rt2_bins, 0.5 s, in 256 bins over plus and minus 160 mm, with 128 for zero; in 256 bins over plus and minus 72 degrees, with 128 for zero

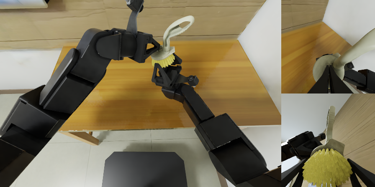R 518 -45 281, 14 36 92, 86 -51 7, 73. L 522 -19 324, 45 -80 -41, -73 -59 36, 1. Base. Camera 217 25 578, 49 1 -87, 1 -100 0

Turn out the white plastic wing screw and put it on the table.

0 128 128 127 128 128 128 173 129 128 130 134 137 156 255 128 128 128
